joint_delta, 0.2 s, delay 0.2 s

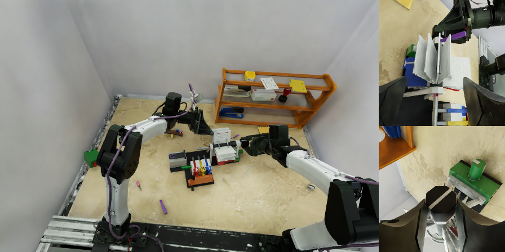R joints 13 90 52 -8 -7 86, 398 -177 112, 66 24 -71, -69 -18 -70, 38. L joints -20 118 83 8 63 -16, 412 -1 176, 9 -98 -20, -76 -20 62, 81. Camera -83 53 819, 62 4 -79, 8 -100 2

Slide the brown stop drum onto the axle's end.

R509505505490485507485 L500500500500500500501
